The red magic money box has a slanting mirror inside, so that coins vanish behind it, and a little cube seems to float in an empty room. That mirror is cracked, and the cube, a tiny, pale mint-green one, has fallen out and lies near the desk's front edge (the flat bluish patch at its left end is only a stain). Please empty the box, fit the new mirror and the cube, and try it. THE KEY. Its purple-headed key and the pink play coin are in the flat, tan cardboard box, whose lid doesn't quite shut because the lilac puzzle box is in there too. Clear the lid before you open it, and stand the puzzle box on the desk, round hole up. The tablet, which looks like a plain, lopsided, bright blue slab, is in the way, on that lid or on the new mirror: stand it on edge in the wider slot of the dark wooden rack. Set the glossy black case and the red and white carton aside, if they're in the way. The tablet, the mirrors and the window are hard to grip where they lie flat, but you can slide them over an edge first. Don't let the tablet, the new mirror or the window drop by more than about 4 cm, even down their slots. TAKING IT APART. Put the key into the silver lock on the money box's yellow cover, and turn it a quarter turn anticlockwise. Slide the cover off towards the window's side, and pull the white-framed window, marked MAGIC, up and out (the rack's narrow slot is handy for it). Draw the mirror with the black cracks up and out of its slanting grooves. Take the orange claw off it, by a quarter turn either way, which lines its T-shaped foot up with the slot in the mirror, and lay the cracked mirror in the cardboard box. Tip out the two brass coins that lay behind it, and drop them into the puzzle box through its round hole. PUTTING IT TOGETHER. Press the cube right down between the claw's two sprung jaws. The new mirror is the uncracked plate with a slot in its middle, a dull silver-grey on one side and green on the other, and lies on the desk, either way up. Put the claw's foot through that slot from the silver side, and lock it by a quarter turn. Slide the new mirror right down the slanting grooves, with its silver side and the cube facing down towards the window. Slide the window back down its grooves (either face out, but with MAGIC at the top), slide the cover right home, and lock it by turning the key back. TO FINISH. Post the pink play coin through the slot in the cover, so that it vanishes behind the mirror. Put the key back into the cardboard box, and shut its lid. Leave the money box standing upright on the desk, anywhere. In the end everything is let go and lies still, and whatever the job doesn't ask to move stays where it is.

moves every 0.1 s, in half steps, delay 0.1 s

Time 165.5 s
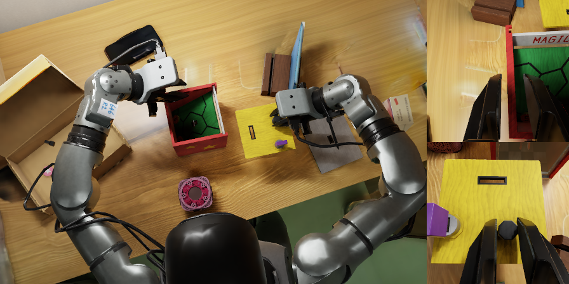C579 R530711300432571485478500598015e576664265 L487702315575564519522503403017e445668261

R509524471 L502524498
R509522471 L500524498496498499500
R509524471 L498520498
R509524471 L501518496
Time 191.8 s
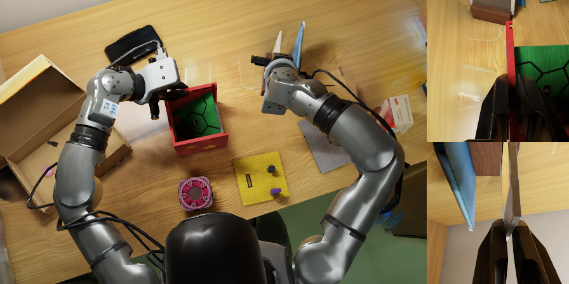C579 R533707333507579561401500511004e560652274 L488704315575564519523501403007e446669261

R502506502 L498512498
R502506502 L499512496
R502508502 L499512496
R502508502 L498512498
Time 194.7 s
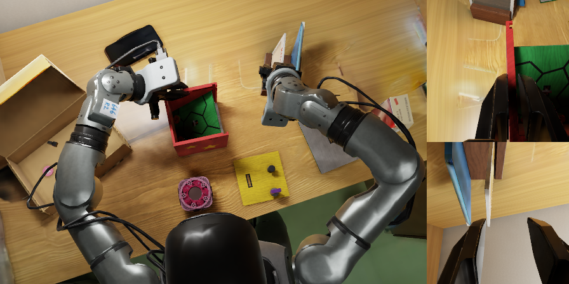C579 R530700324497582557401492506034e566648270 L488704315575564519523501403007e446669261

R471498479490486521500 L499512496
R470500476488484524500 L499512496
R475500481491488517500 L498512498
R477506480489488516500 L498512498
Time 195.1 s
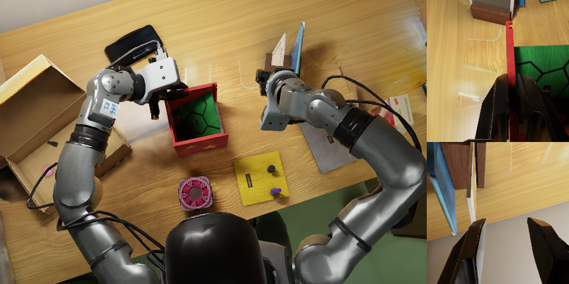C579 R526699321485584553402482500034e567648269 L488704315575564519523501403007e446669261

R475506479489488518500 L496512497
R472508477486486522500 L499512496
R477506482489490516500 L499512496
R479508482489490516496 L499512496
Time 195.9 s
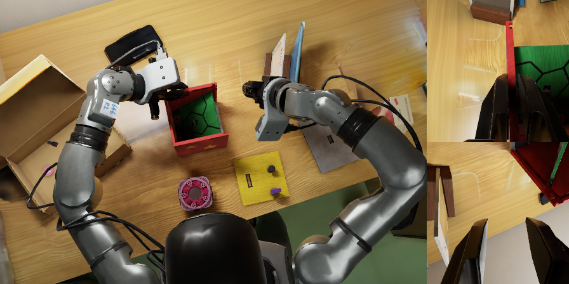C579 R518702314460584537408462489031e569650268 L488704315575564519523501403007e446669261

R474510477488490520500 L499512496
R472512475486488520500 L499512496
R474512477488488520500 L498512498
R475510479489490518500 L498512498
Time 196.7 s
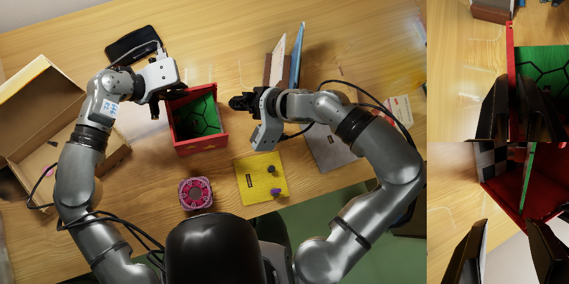C579 R511706308442579522418444485031e569653269 L488704315575564519523501403007e446669261

R486506485494494511500 L498512498
R488504488494494509500 L498512498
R488504490495494507500 L499512496
R488504490495496507500 L499512496
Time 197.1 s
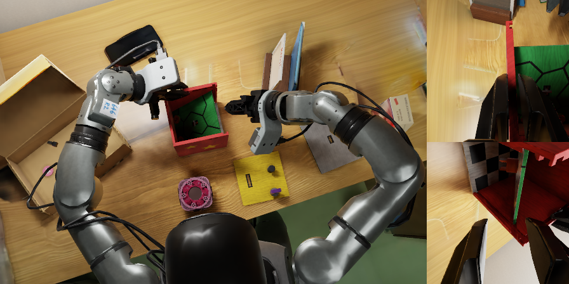C579 R509707305437576517422439484031e568654270 L488704315575564519523501403007e446669261

R490506490495496507500 L499512496
R492504490497496508500 L498512498
R490502490497496508500 L498512498
R492502490497498508500 L498512498
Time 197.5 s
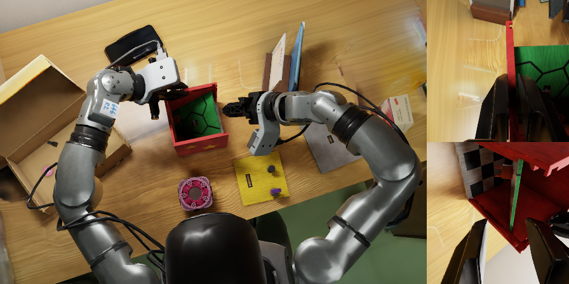C579 R508707304434574514425436484031e568655271 L488704315575564519523501403007e446669261

R490504490495498507500 L499512496
R490504490495496505500 L499512496
R492502490497496506500 L499512496
R494502491497496506500 L498512498
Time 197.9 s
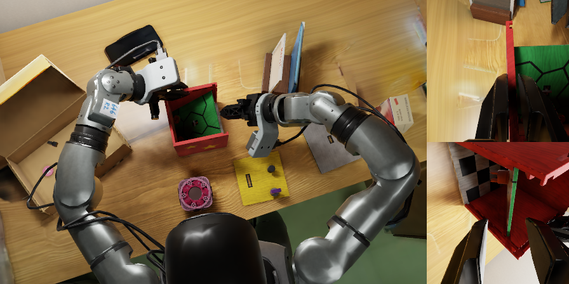C579 R506708303432573512426434484031e568656271 L488704315575564519523501403007e446669261

R494502491497498506500 L498512498
R492502490495498505500 L498512498
R490504490495496507500 L499512496
R490504490495496507500 L499512496
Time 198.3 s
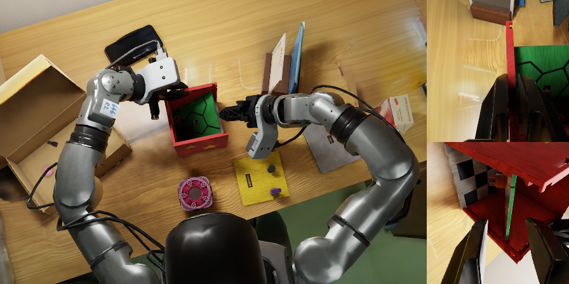C579 R505709302430571509428432484031e568656271 L488704315575563519523501403007e446669261

R493502493497498506500 L499512496
R495500495 L498512498
R497500495 L498512498
R497500495 L499512496
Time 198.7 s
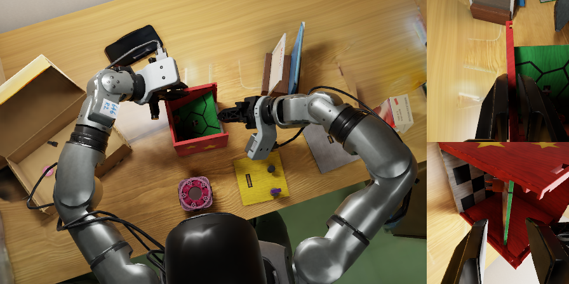C579 R505709301429570508430431484031e567657271 L488704315575563519523501403007e446669261

R497500495 L499512496
R497500495 L499512496
R497500495 L498512498
R497500495 L498512498
R496500497 L496512497
R496500497 L499512496
L499512496
L499512496
L499512496
R490506500 L498512498
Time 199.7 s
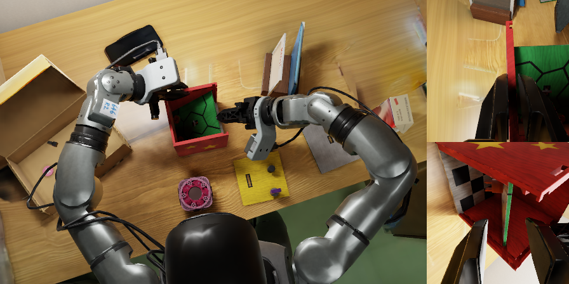C579 R505709301429570508430430484031e567657272 L488704315575564519523501403007e446669261

R482514501 L498512498
R477520504 L496512497
R478520508502502502500 L499512496
R486514508 L499512496
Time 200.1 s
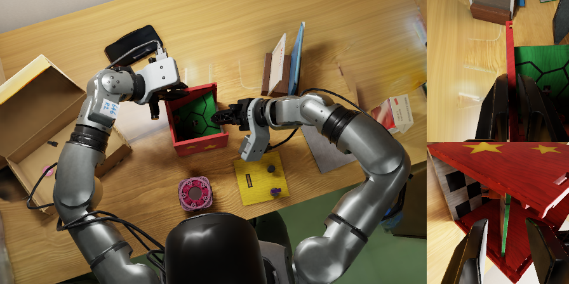C579 R501712301428569507431429484031e565659273 L488704315575564519523501403007e446669261

R486514508 L499512496
R482516507 L498512498
R481520505 L498512498
R491512506 L499512496
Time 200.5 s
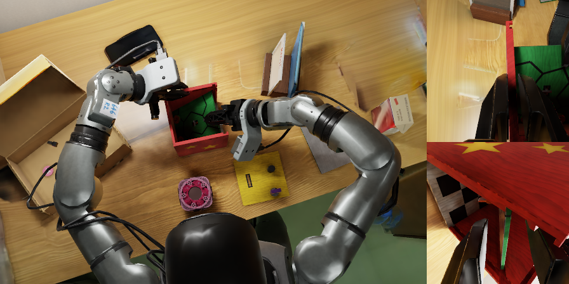C579 R498715301428569507431429484031e563661275 L488704315575564519523501403007e446669261

R499506506 L499512496
R502502502500502498470 L499512496
R502502500500500498470 L498512498
R502502498500500498484 L498512498
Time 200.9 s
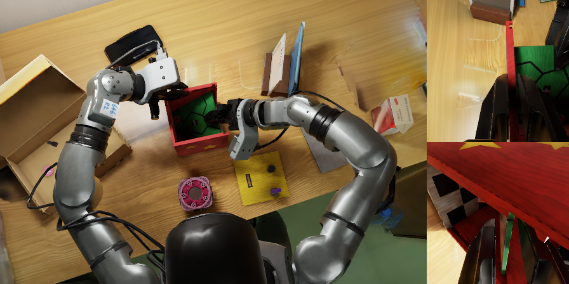C579 R497716302428569508431429484010e562662275 L488704315575563519523501403007e446669261

L498512498
L499512496
L499512496
R516484503 L499512496
R533468508 L498512498
R543456508 L498512498
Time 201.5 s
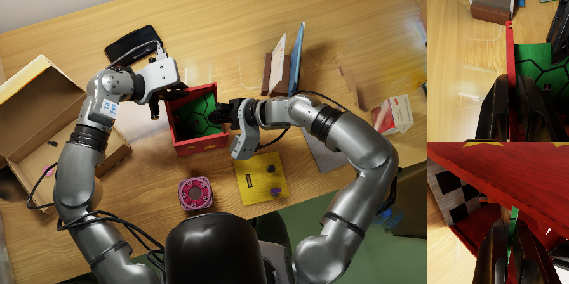C579 R499713303428569509431430484004e563660274 L488704315575563518523501403007e446669261

R545454508 L499512496
R543454508 L499512496
R543454510 L498512498
R543454510 L496512497
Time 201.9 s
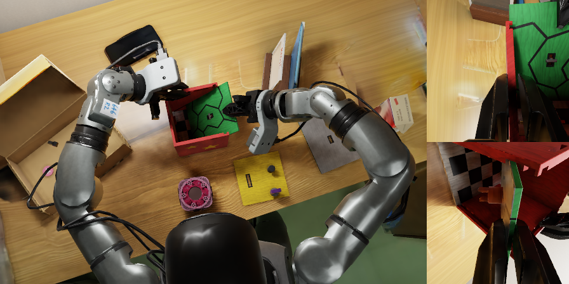C579 R506706304428569509431430484004e567656272 L488704315575563518523501403007e446669261

R545454510 L496512497
R545452510 L496512497
R547452508 L496512497
R547452510 L496512497
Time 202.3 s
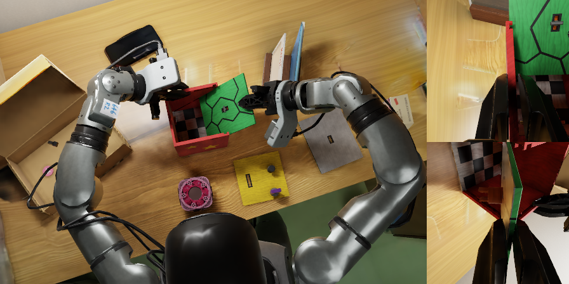C579 R514698306428569508430430484004e569653269 L488704315575563518523501403007e446669261

R547454510 L497512495
R547454510 L496512497
R549452511 L496512497
R547458498496512511497 L496512497
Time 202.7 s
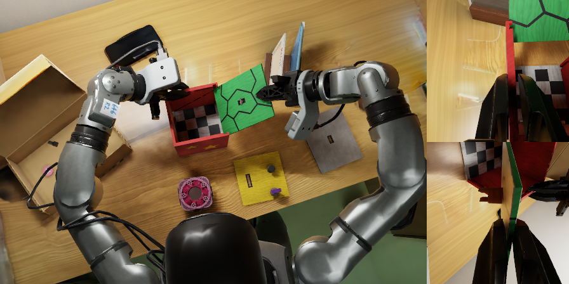C579 R523689308428569508430430484004e570650267 L488704315575563518523501403007e446669261

R545464488490524521497 L496512497
R527476485488522524497 L496512497
R508492489489514516497 L496512497
R501498494492508513497 L496512497
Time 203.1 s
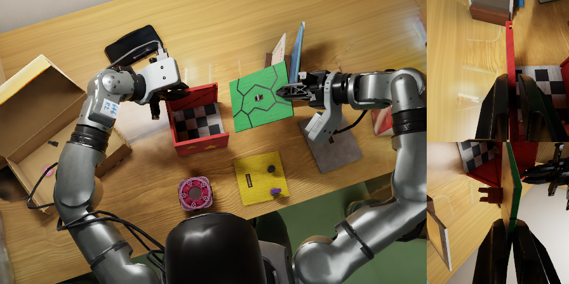C579 R529685306423562513437423496004e574649263 L488704315575563518523501403007e446669261

R507496497492510511497 L496512497
R507498497492510511497 L496512497
R507498497494510511497 L496512497
R505500497494508509497 L496512497
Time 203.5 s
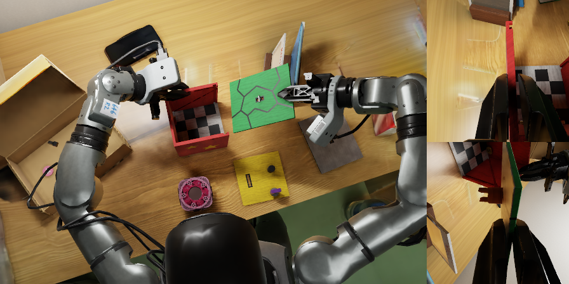C579 R530684306420558516441419502004e575649262 L488704315575563518523501403007e446669261

R505498497492508509497 L496512497
R504496499492510511497 L496512497
R509498497490510512497 L496510497
R507500497490510512497 L496510497
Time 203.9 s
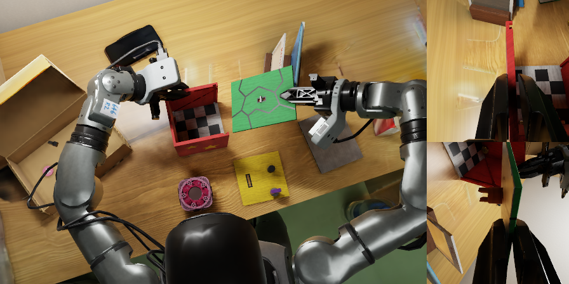C579 R531684305419555517445417507004e577650260 L488704315575563518523501403007e446669261

R507500497490512512497 L496510497
R504498499492510511497 L496510497
R502500500495506505497 L496512497
L496510497
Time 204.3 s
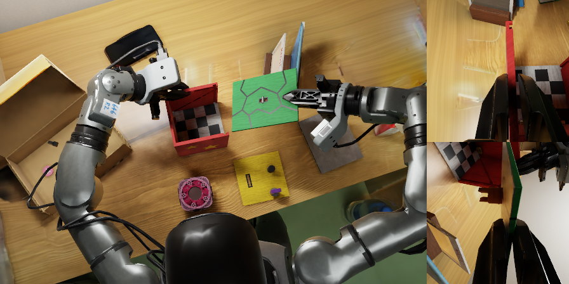C579 R532684304416552519450414514004e578650259 L488704315575563518523501403007e446669261

L496510497
L496510497
L496510497
L496510497
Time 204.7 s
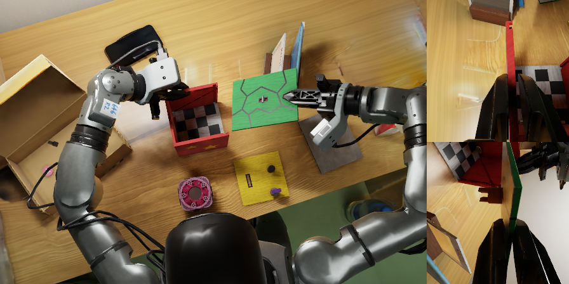C579 R532684305416551519451414514004e578650259 L488704315575563518523501403007e446669261

L496510497
L496512497
Re500502502 L496510497
R500500502499500504497e500504502 L496510497
R496500501497502508497e502508500 L496510497
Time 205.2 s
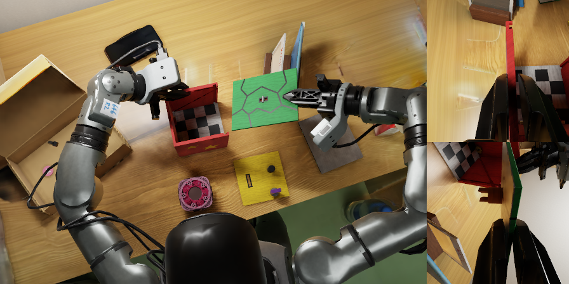C579 R532684305416551519451414515004e578650259 L488704315575563518523501403007e446669261

R490496500496502513497e504510499 L496510497
R484494499495504517497e507512497 L496510497
R484492499495506519497e507514495 L496510497
R484490501492508521497e510518492 L496510497
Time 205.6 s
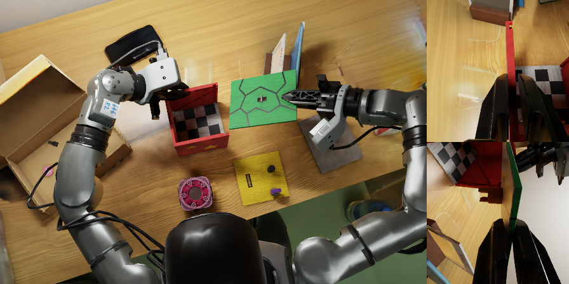C579 R531685305413545520459411522004e579653258 L488704315575563518523501403007e446669261

R487486504490512523497e512520490 L496510497
R487480504489512527497e512518488 L496512497
R489476504489514528497e513516486 L496510497
R495476505489516528497e513516484 L496510497
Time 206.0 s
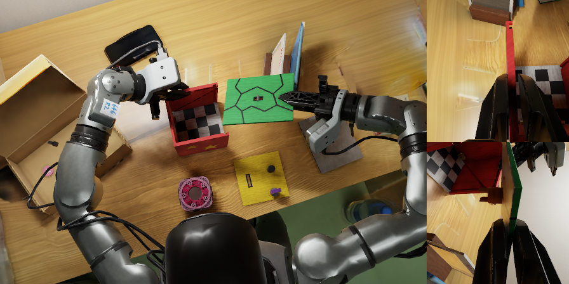C579 R530685305410535524474410534004e581657256 L488704315575563518523501403007e446669261

R501478506485518528497e514516480 L496510497
R503474507485518528497e514514478 L496510497
R505472505485518528497e512512478 L496510497
R509472506483520525497e512508476 L496510497
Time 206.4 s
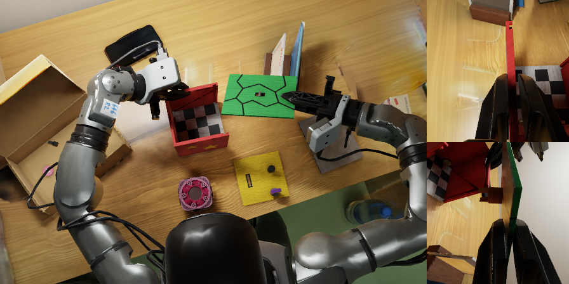C579 R532685306409526533493413548004e583660253 L488704315575563518523501403007e446669261

R511472504482518523497e511504473 L496510497
R512472502482518523497e510502475 L496510497
R512472500482516523497e508500475 L496510497
R511476498482514521497e508498477 L496510497
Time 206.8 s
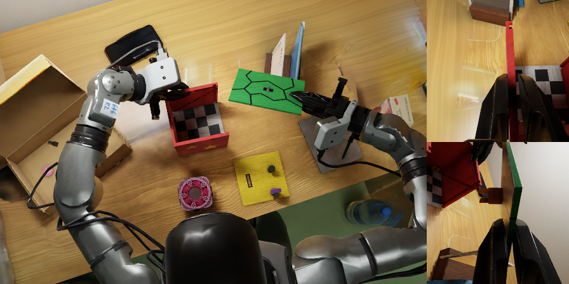C579 R535684306411520541509420560004e585661249 L488704315575563518523501403007e446669261

R509474497482512519497e506496479 L496510497
R509478495483510517497e505494481 L496510497
R505478495485506516497e505494485 L496510497
R503480494485504514497e502492486 L496510497
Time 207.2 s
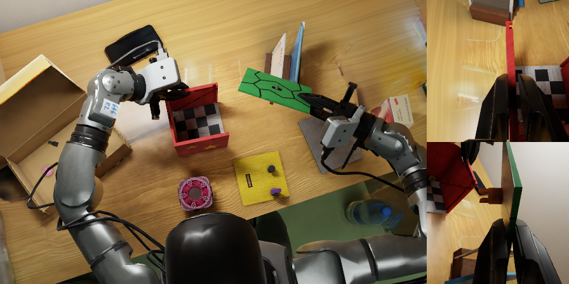C579 R539683306413517547525433570004e587661244 L488704315575563518523501403007e446669261

R501486492486504512497e502492488 L496510497
R499488492488504510497e502492488 L496510497
R497486493490502508497e501494492 L496510497
R495486495495498505497e501494496 L496510497
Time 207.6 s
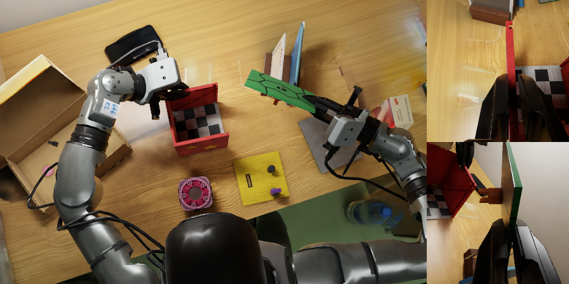C579 R540683305414516549531441574004e587660242 L488704315575563518523501403007e446669261

R495488495e500496498 L496510497
R495494495e500496500 L496510497
R494496497 L496510497
R494496497 L496510497
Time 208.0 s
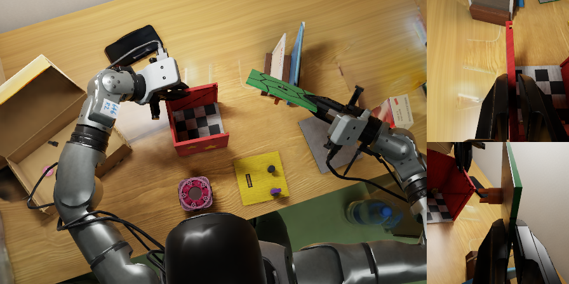C579 R540682305414515549533443575004e587660241 L488704315575563518523501403007e446669261

R495498495 L496510497
R495498495 L496510497
R495498495 L496510497
R494498497 L496510497
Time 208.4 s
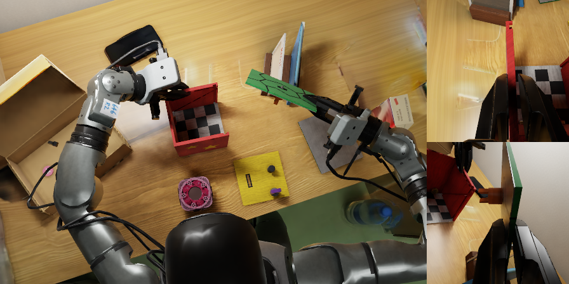C579 R540681305414515549532443575004e587660242 L488704315575563518523501403007e446669261

R494498497 L496510497
R495498495 L496510497
R497500495 L496510497
R495498495 L498510498
R494496497 L496510497
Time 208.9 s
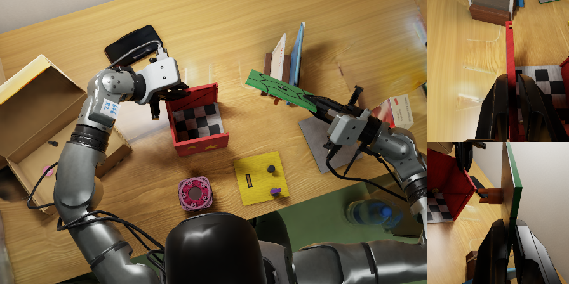C579 R540682305414516549532443576004e587660242 L488704315575563518523501403007e446669261

R494496497 L496510497
R494496497 L496510497
R496498497 L496510497
R497498495 L496510497
R495498495 L496510497
R495498495 L496510497
R494496497 L496510497
R494496497 L496510497
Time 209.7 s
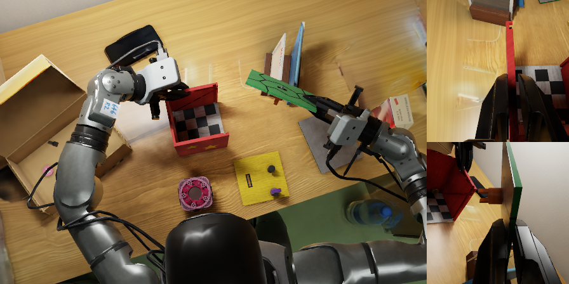C579 R540682304414516548532443576004e587660242 L488704315575563518523501403007e446669261

R494496497 L496510497
R494496497 L496510497
R494496497 L496510497
R494496497 L496510497
R494496497 L496510497
R496498497 L496510497
L496510497
L496512497
L496510497
L510504500496500513493
L522496502493500525493
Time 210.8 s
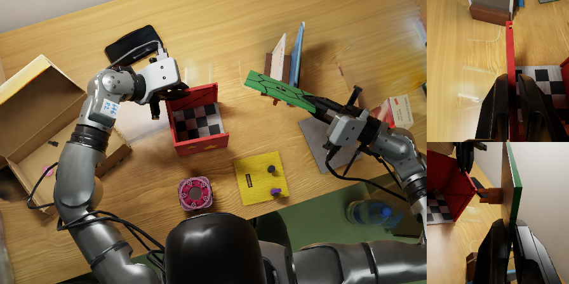C579 R539681304414515548532443576004e587659242 L488704315575564518523501403007e447668262

L527492507492498535493
L532492506490498535493
L516498503492496523493
L511500504494496521493
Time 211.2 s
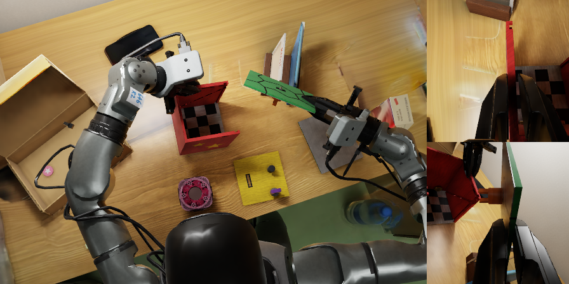C579 R539681304414515548531442575004e587659242 L495702316561578515522502403007e454663265

L516500503494498521493
L515498507494498523493
L508500503495500515493
L506502503496498513493
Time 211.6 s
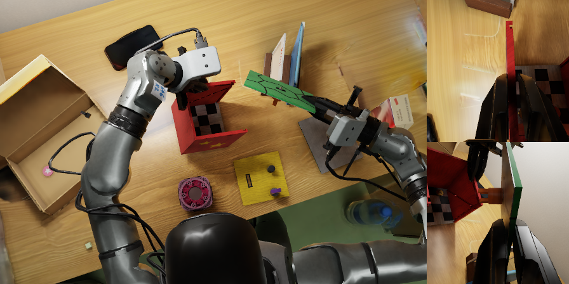C579 R539681304414515548531442575004e587659242 L498701317553584513523501403007e461660267

L506502503498500514493
L504502503498498514493
L504502503498500514493
L504502503498500514493
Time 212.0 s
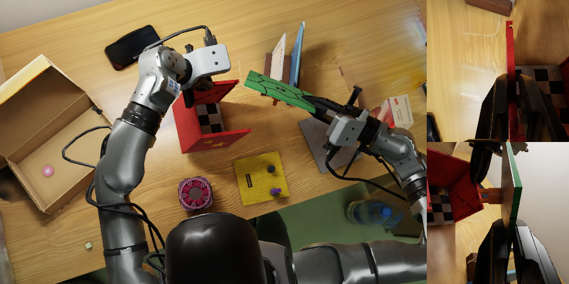C579 R539681304414515548531442575004e587660242 L500701318547587512523501403007e467659268

L504502503498500514493
L500502502498500512493
L496502501499500508493
L494502501
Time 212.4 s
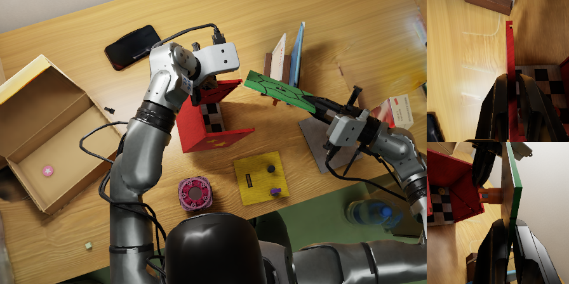C579 R539681304414515548531442575004e587660242 L502701318543590511523501403007e472659269

L494502501
L492502501
L492502501
L494502499
